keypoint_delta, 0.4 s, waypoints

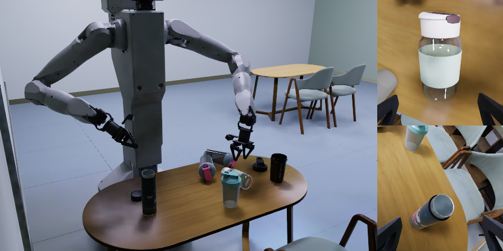R -243 617 1436, 80 53 -28, 0 -46 -89, 88. L 269 782 1649, -15 98 -15, 68 21 70, 88. Base. Head 0 64. Camera 932, 0 34 94, 100 0 0

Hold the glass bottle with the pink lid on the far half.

R500500500501502505501498497 L505508500506501503499500497 B500500500 E500500
